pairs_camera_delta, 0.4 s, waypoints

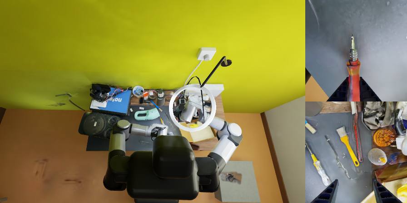R 214 103 1152, -1 9 100, 100 2 1, 50. L 73 322 1228, -2 36 93, 37 -86 34, 16. Camera 1308, 1 -36 -93

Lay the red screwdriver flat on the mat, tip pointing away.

R: rotation rx=+0.0 ry=-0.1 rz=+0.0 grip=+1 | L: position x=+1 y=-6 z=-10 rotation rx=+0.4 ry=+0.5 rz=+0.2 grip=-16
